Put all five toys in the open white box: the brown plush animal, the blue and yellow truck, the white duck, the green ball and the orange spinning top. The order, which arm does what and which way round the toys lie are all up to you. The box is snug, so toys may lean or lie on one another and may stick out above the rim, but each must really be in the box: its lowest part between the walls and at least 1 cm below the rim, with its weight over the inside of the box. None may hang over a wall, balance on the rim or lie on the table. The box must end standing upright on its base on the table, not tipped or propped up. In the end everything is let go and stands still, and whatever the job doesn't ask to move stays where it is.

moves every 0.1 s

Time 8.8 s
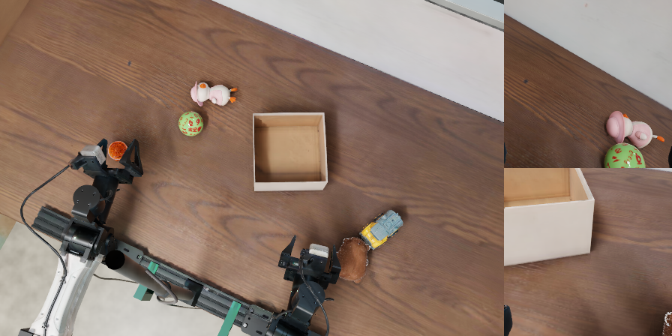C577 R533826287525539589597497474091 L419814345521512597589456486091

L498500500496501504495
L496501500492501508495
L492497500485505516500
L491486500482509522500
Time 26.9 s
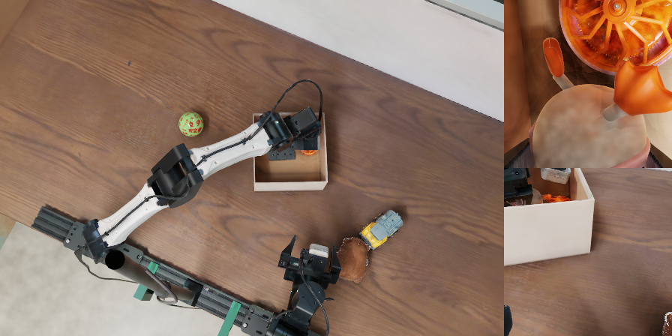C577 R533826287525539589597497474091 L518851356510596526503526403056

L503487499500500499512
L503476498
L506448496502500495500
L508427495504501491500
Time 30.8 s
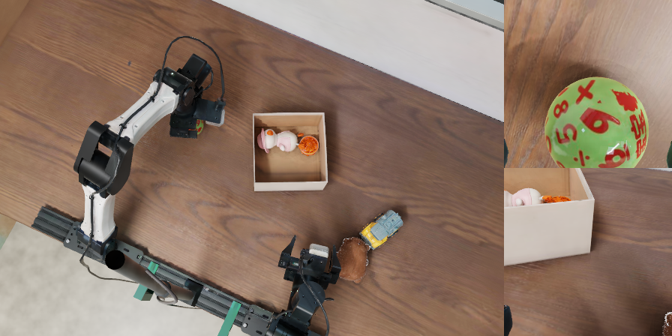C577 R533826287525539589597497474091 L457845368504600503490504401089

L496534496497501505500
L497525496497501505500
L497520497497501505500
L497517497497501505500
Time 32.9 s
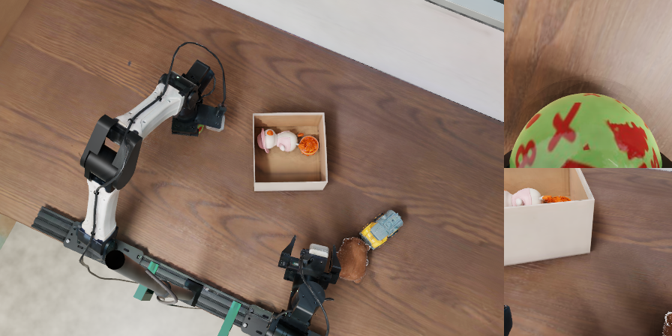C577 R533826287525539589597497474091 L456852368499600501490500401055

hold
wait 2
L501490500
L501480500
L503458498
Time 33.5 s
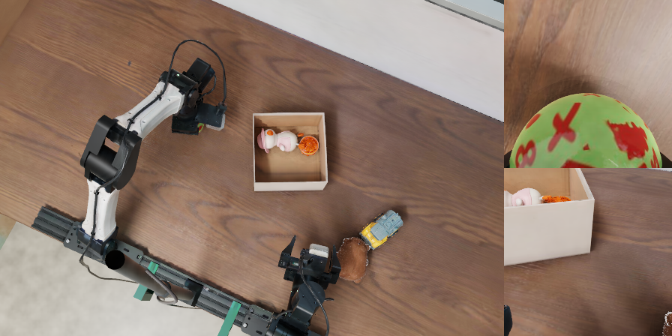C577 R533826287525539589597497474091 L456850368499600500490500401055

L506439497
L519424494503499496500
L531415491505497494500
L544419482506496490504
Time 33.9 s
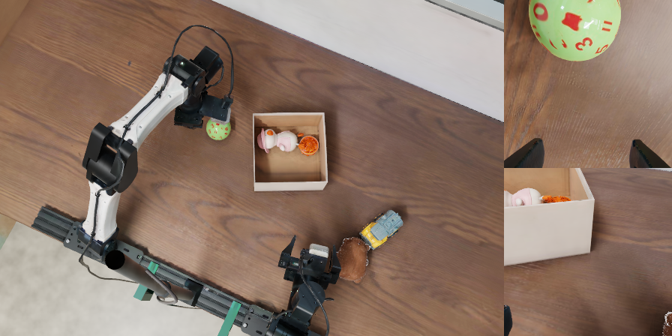C577 R533826287525539589597497474091 L462829365497600497488497401048

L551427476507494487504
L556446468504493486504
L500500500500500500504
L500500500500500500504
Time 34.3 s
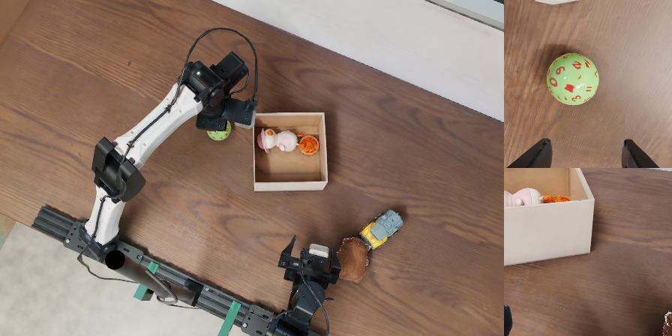C577 R533826287525539589597497474091 L477815358506600502488503401040

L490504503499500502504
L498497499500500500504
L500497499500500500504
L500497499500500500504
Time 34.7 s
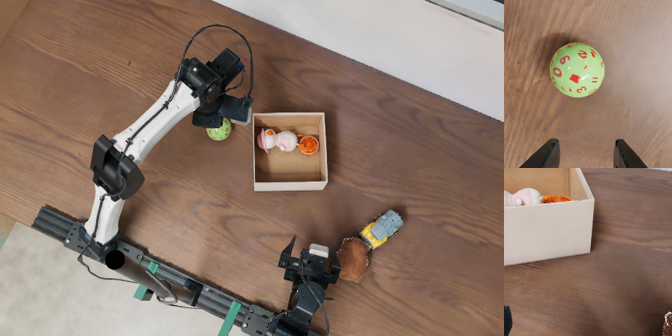C577 R533826287525539589597497474091 L474817360505600502489503401030

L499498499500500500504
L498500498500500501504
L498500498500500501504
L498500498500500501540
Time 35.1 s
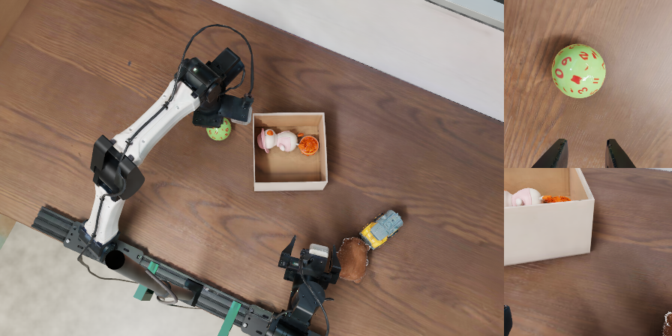C577 R533826287525539589597497474091 L474816360505600502489503401033

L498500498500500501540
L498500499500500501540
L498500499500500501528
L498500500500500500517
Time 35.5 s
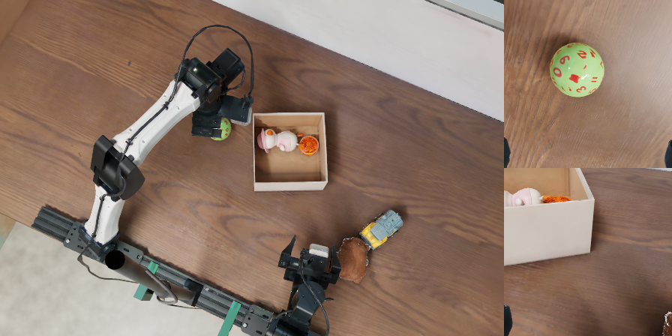C577 R533826287525539589597497474091 L474816360504600502489503401088

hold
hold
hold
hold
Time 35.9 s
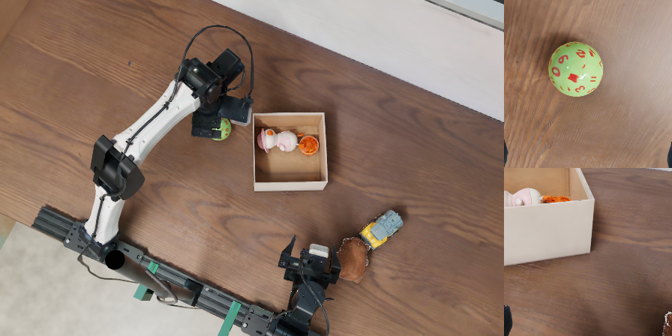C577 R533826287525539589597497474091 L474817360504600502489502401090

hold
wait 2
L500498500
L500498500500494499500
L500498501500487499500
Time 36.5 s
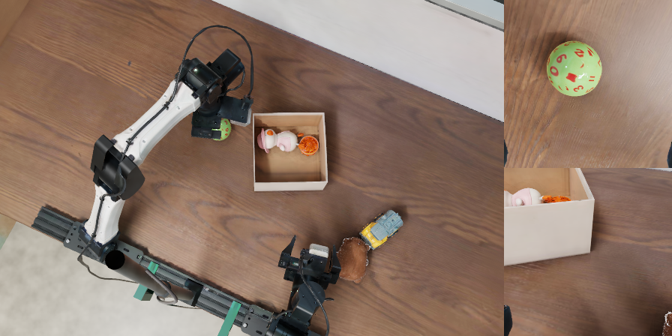C577 R533826287525539589597497474091 L474817360504600501490502400090

L500497502500473499500
L501497503500460499500
L501499505501452498500
L501500507502448498500
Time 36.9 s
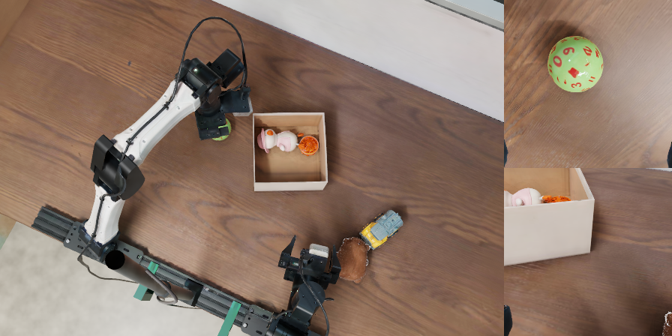C577 R533826287525539589597497474091 L474817360504600502525501403090

L501519508502451498500
L501537509501454498500
L499544506500466500500
L498541503499476501500
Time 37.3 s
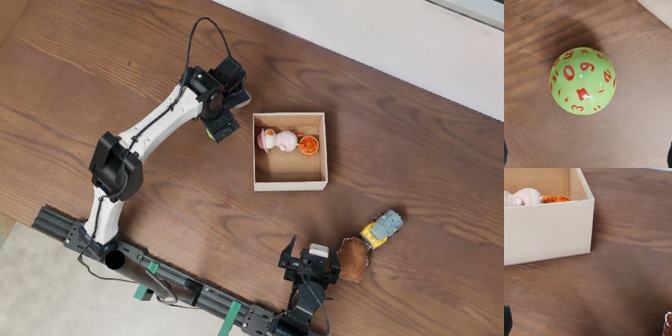C577 R533826287525539589597497474091 L475829362505600505561501421090

L498524503500486501500
L498513502500492501500
L499506503500496501500
L500504503501497501500
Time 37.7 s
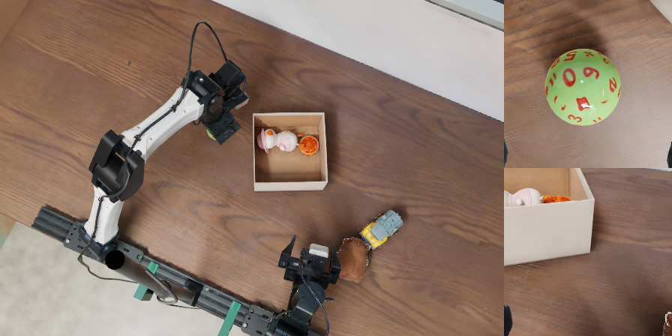C577 R533826287525539589597497474091 L474832361504600505567501425090

L500504503
L500504503
L499504502
L499504501
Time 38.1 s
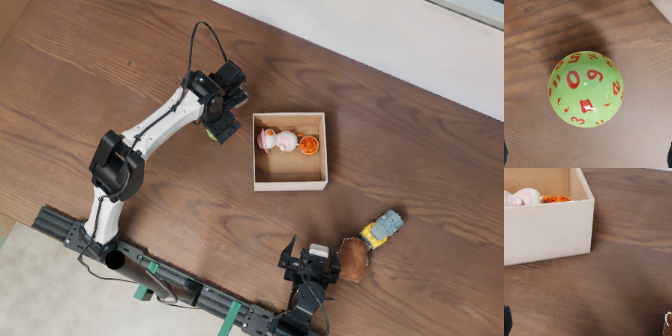C577 R533826287525539589597497474091 L474832362504600506568502427090

L500503501
L500503500
L500503500
L500503500
L500503500
L500503500
L500503500
L500502500
hold
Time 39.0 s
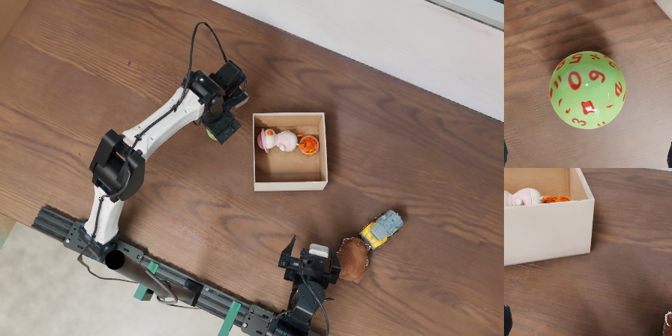C577 R533826287525539589597497474091 L474833362503600506568502427090

hold
hold
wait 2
L501506502499501499500
L503512504499503499500
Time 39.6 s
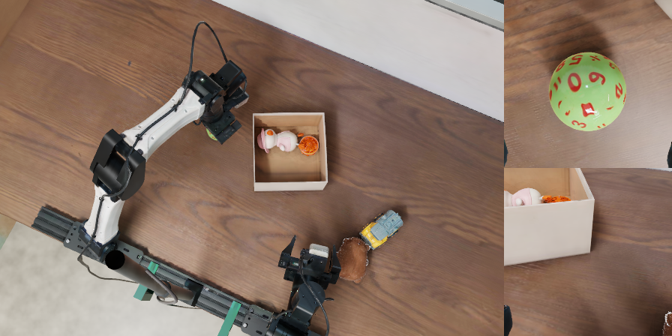C577 R533826287525539589597497474091 L474834363503600506568502427090

L504527503
L502540501
L499542498
L498537497497501501500
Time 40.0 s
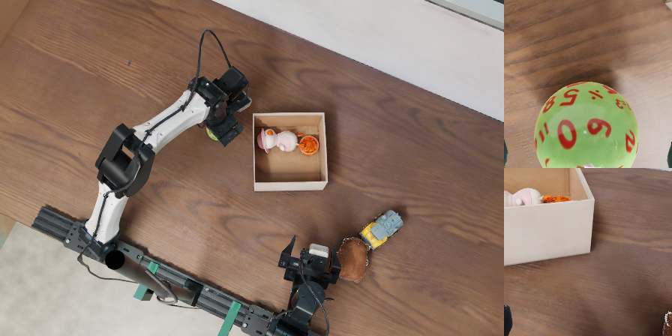C577 R533826287525539589597497474091 L476846364504600507567502426090

L499525498
L499517498
L499510498
L499505498
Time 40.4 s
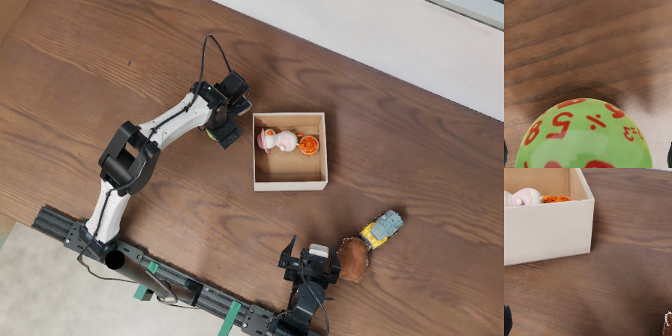C577 R533826287525539589597497474091 L475851364503600506567502426090

L500503498
L500502499
L500502499499501500494
L500502499499501499494
L500501499499501499488
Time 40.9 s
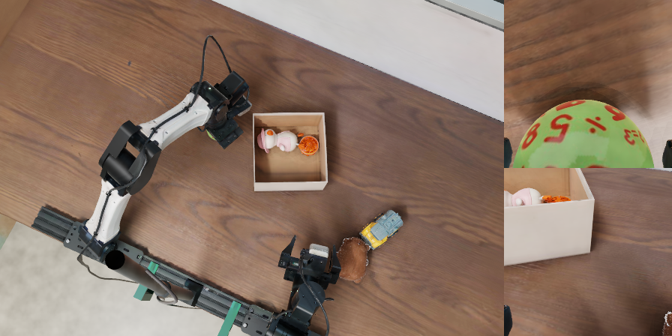C577 R533826287525539589597497474091 L475851364503600506567502426085

L500501499499500499488
L500500499500500499488
L500500499500500500488
L499499499500500500488
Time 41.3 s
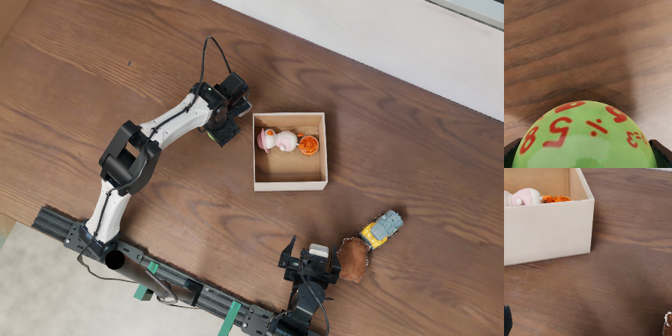C577 R533826287525539589597497474091 L475852364503600505566502425066

L500498500500500500488
L500498500500500500488
L500498500500500500488
L500498500500500500488
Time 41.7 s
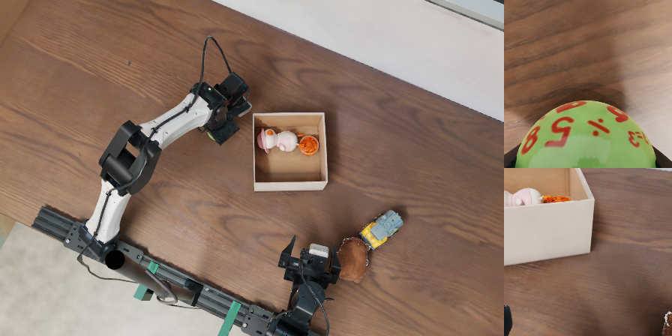C577 R533826287525539589597497474091 L475852364503600505566502425055

L500498501500500500494
L501498501500500499494
L501498502501500499494
L501498501501500499504
L500498500
L500488500
L500477500
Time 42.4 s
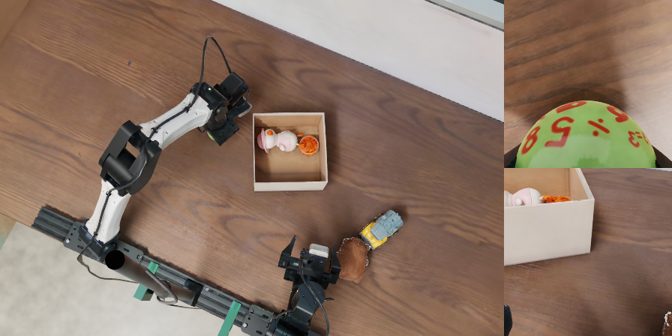C577 R533826287525539589597497474091 L475852364503600505566502425055

L502452502
L506427507503500497500
L517410505506504494500
L526405500508509491500
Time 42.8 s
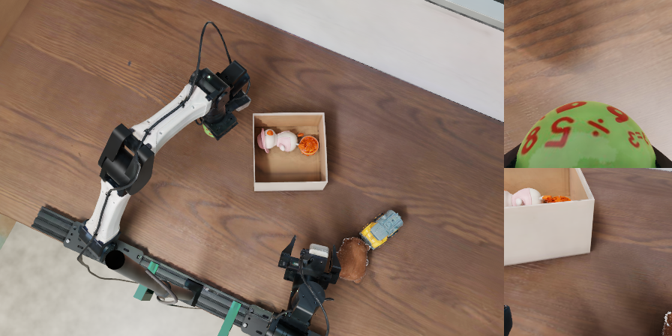C577 R533826287525539589597497474091 L474834362499600500565500424055

L539415486508518487500
L549426473508525485500
L558447459506532485500
L561460454504536485500
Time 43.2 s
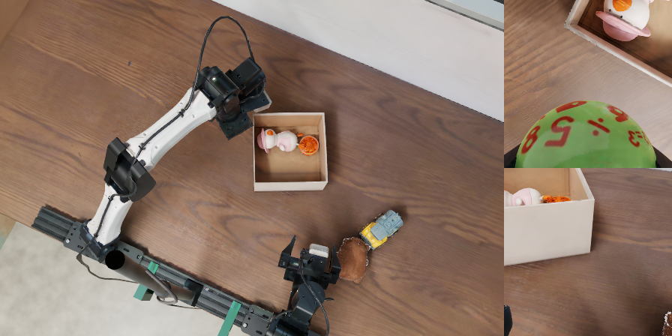C577 R533826287525539589597497474091 L489815355512599504545498411055

L558474452501537488500
L557484453499537489500
L548506463498530493500
L537522471497524497500
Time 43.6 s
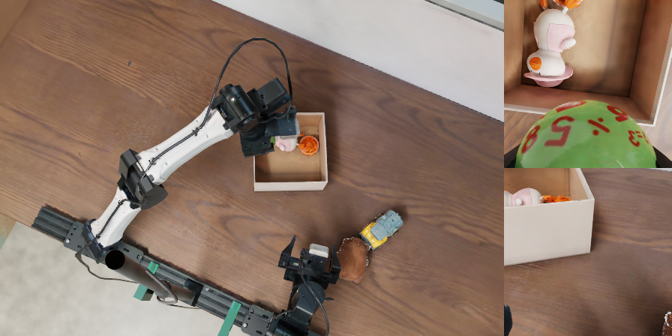C577 R533826287525539589597497474091 L505810342522597498512495401055

L523542483496515502500
L516557492495509505500
L508574494492505512500
L505583493491504516500
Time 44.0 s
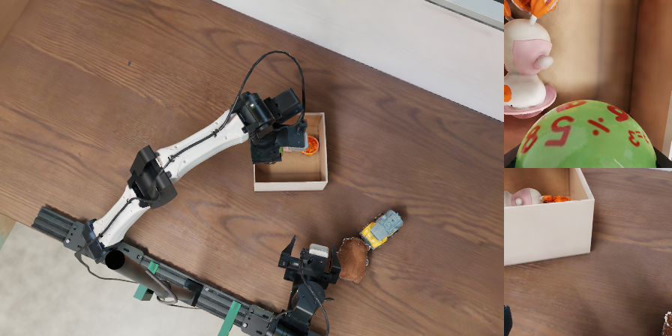C577 R533826287525539589597497474091 L509827340516598491504490401055

L505572493493503513500
L506555494495503508500
L506534495498503504500
L506526495499502502500
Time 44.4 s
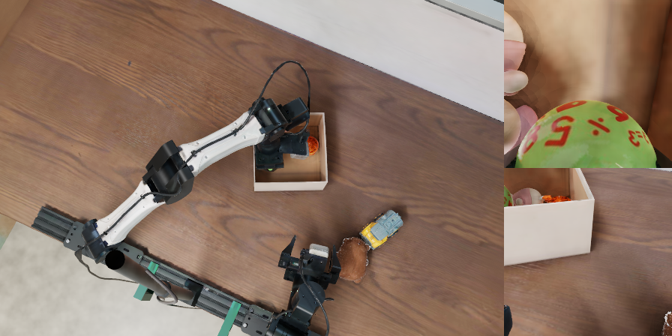C577 R533826287525539589597497474091 L509843341507599485504485401055

L505519494
L503514493
L502512492499502502500
L502510493
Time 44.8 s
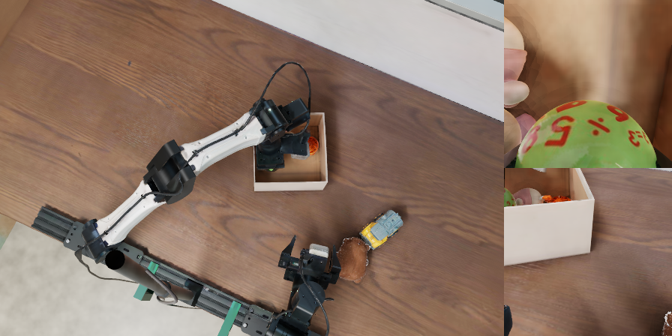C577 R533826287525539589597497474091 L510845341507599485504485401055

L502510493
L502510493
L502510494
L501507496
L500503499
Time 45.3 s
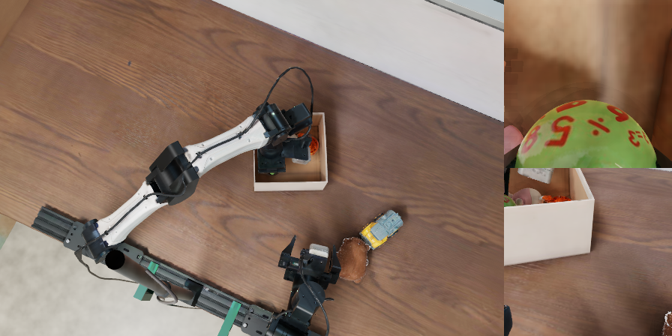C577 R533826287525539589597497474091 L510848339505599484503484401055

hold
hold
hold
hold
R507500502496502504500 L500499501500500500522
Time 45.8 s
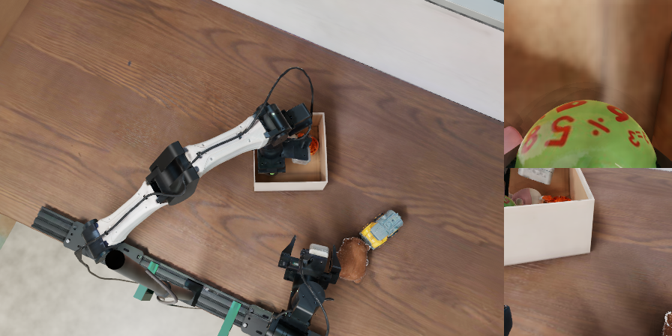C577 R533826287525540588597497474091 L510848339505599484502484401059

R514501504491503507500 L500499501500500500522
R528500508482507515500 L500489500501500500513
R538493512477510520500 L499480500501500499500
R546490517474513522500 L500456501503499495500
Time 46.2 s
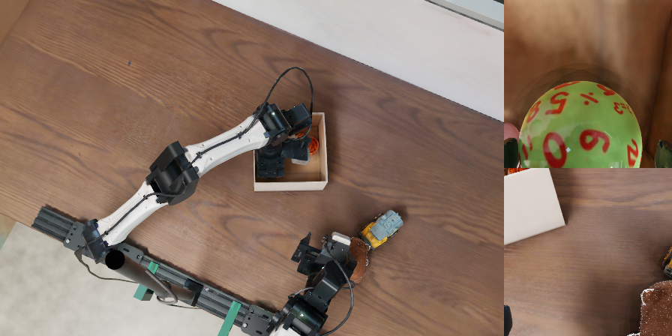C577 R542829288525562575593506464091 L510847338504599484503484401076

R550491518472516521500 L501435502505499492500
R554492517471520518500 L496417499507499489500
R560492516469525515500 L493404498509499487500
R563492515469528510500 L477416491511499487514
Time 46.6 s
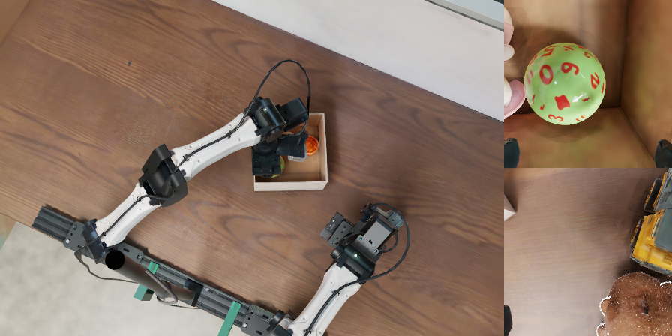C577 R558829294511593535580512442091 L506830336507599486502486401080

R565493514468530506500 L465437485513498488514
R554497509474526502500 L444458475514498491507
R545501506481521497500 L433468470514497492500
R527500500489514496500 L431471468516497491500
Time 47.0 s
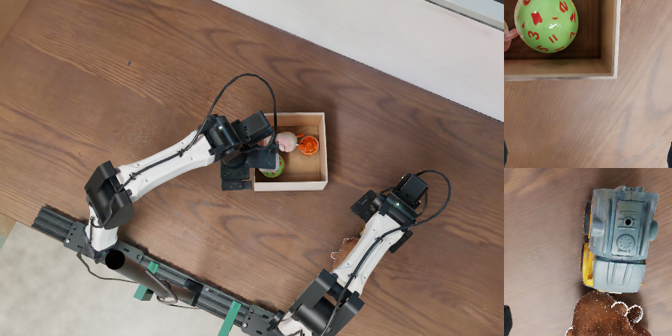C577 R573829299509599505565497424091 L489819327518598498501498400090

R517498499495508496500 L433471471517496489500
R510497497498505497500 L447476478515496490500
R508497498499503498500 L459482485512496492500
R507498498499503498500 L478489495508496495500
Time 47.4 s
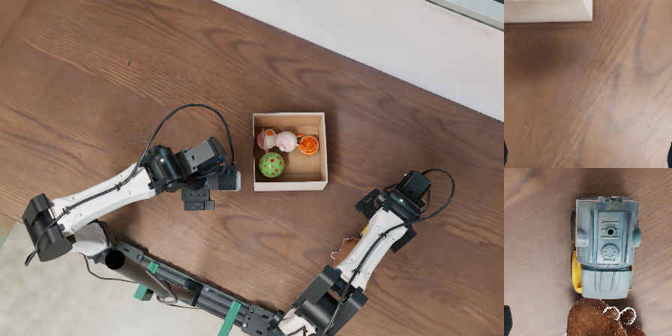C577 R575829299511599502562495422091 L473812319528595510502510401090

R506498499499502498500 L489494499505497498500
R505499499 L497495502503497499500
R503500499 L497495502502498499500
L498494502502498498500
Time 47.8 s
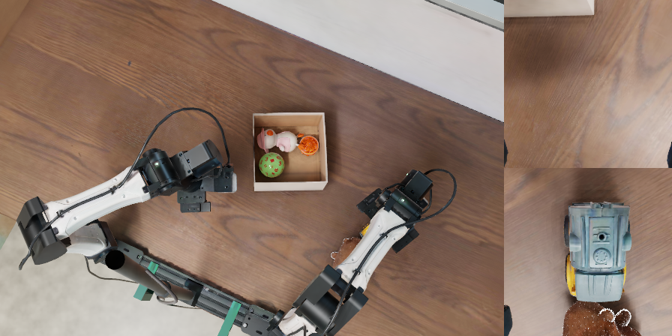C577 R576829298513599501560493421091 L471812318528595513503512401090

L498494502502498498500
L498494501502498498500
L498495501
L499497501
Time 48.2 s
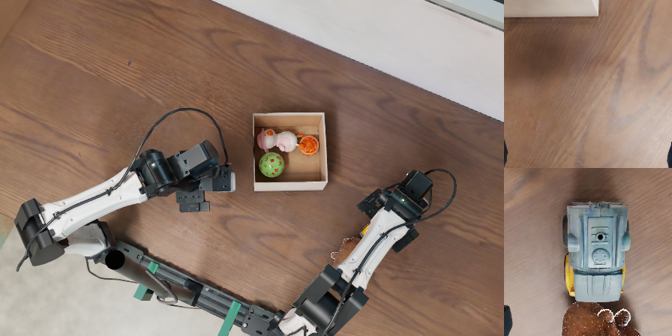C577 R576829298513599501560493420091 L471811319529595515504514401090

hold
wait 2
R501507498499501500500
R502514495499502500500
R504534494
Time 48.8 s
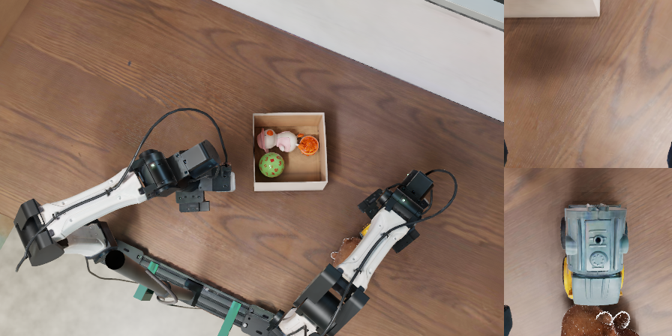C577 R578830298514599502559493420091 L471811319529594515505514401090

R504553494
R500557492496501503500
R497551491496500504500
R497536493498499502500
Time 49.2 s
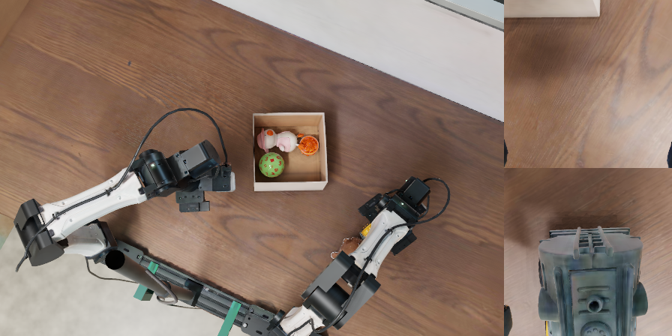C577 R580844298514599501558493419091 L471811319529594515505514401090

R497527493
R495519493498499502500
R494513494498498502500
R494510495498498502494
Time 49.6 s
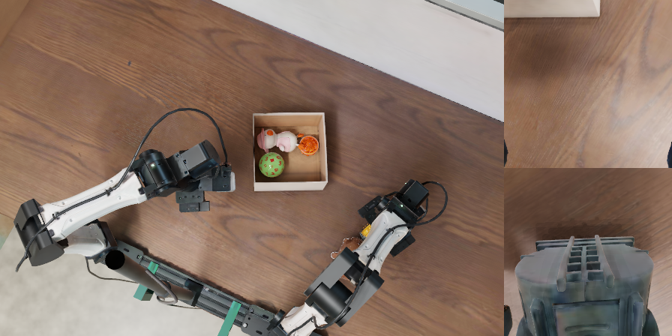C577 R581849298513599500557493418090 L471811319529594515505514401090

R494509495498498502494
R495508495498498502488
R495508495499498502488
R495507496499499501488
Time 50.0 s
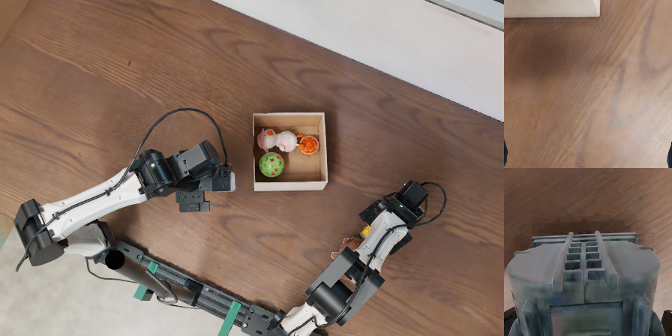C577 R580851297513599499558492419074 L471811319529594515505514401090

R496504497499499501488
R498501500500499500488
R499500501500499500488
R499500501500500500488
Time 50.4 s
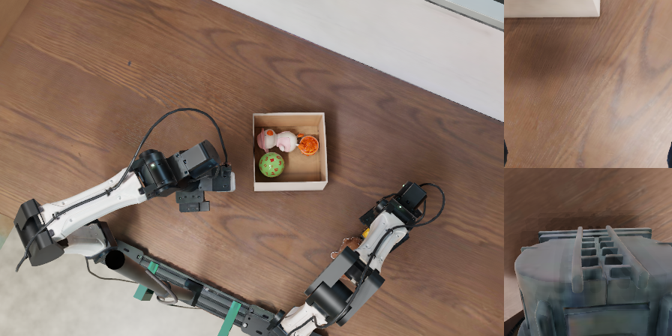C577 R579851297512599499559492419062 L471811319529594515505514401090

R499500501500500500488
R499500500500500500494
R500490500500500500494
R500480500500500500494
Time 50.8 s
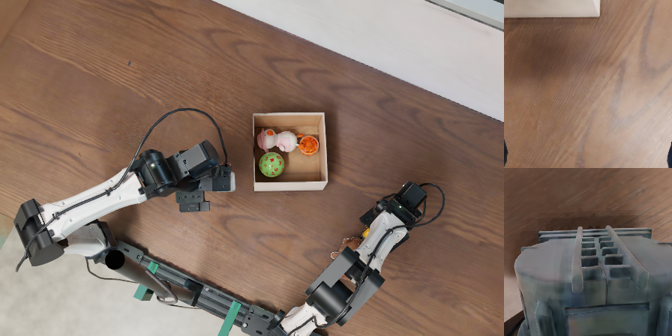C577 R579851296511599498559492419062 L471811319529594515505514401090

R499455503501501500504
R500431509503502498500
R498412524507505494500
R492403534509508492500
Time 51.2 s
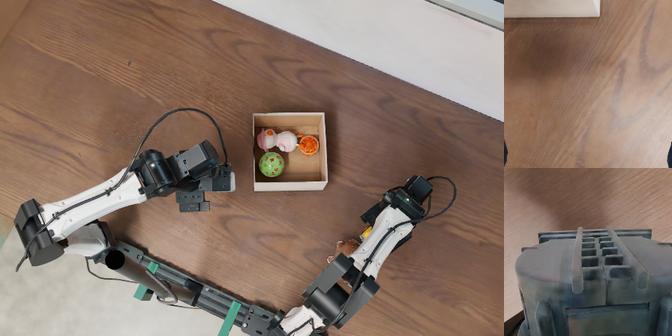C577 R576835295506600492558490419062 L471811319529594515505514401090

R477411543508512492500
R469422546507516493500
R461444548507520493500
R458465550508524493500
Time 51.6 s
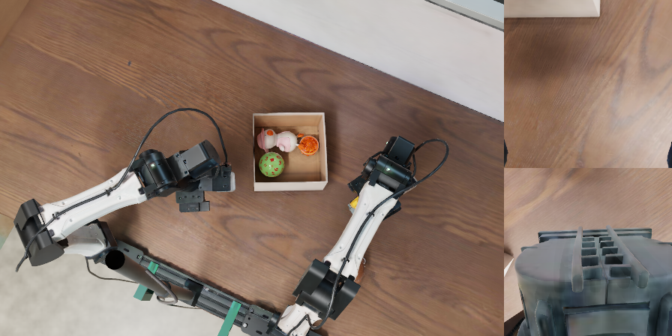C577 R563813310510599497550492414062 L471811319529594515505514401090

R451485551508526495500
R447492553510528496500
R445492554513530497500
R445491554515530498500
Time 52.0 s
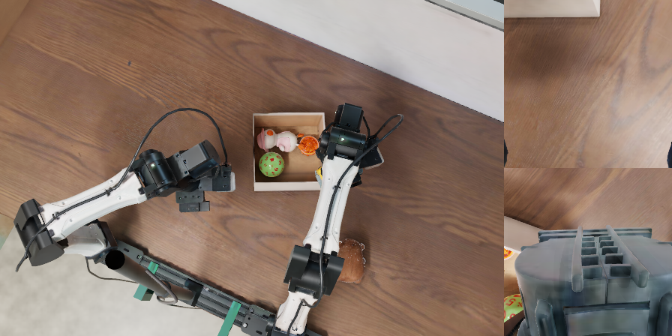C577 R547812325512599501534496406062 L471811319529594515505514401090

R448490551514530500500
R451490549513528502500
R465499536509524502500
R477509522505519502500
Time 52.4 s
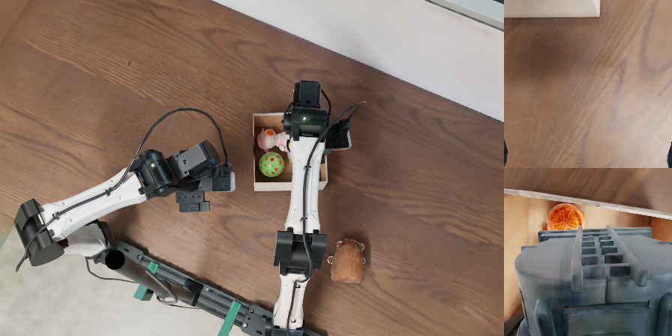C577 R529813342512599508511507401062 L471811319529594515505514401090

R493530507498513501500
R502547499494509500500
R505562490486506501500
R507568487481505501500
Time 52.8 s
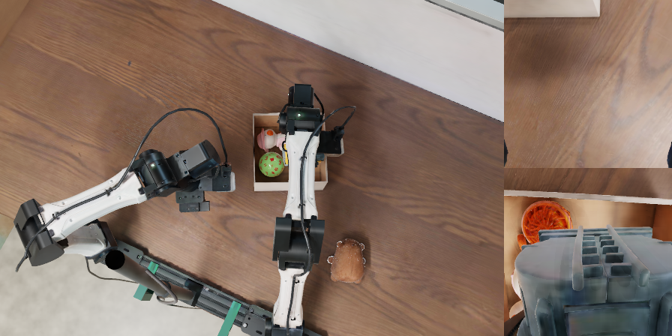C577 R528829341511599498503498400062 L471811319529594515505514401090

R506556491485503501500
R507544493491503500500
R506527495497502500500
R505517496
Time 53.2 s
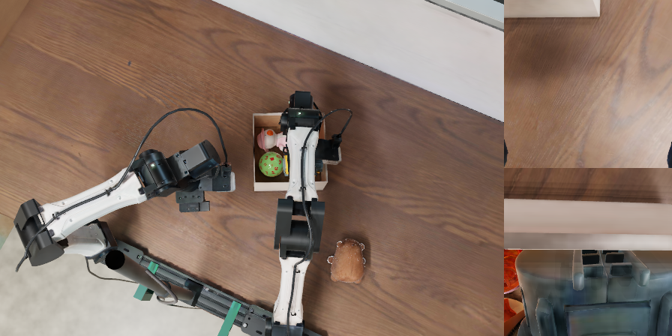C577 R530845339510599487502487401062 L471811319529594515505514401090

R504509497
R502502498
R502498500
R502498500
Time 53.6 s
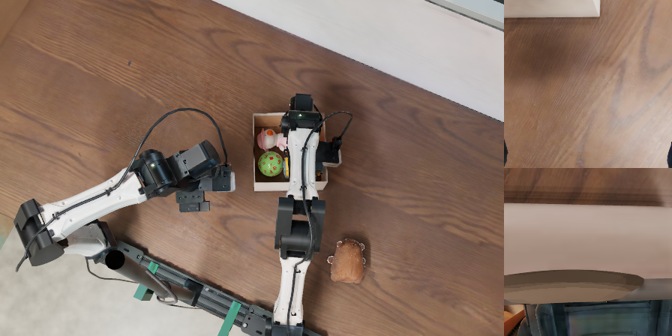C577 R530847338510599487501486401062 L471811319529594515505514401090

R502498500
R502498500
R502498501
R501498501
R501498501
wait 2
R501498501
hold
R500498501500501500514
R500498501500501500513
R499488504501500500508
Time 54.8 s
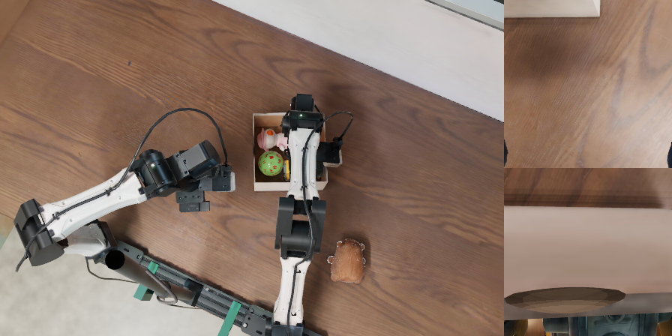C577 R531846338510599487501486401074 L471811319529594515505514401090

R498478505
R495457509505500499500
R492441511509500499500
R494436507510497499517
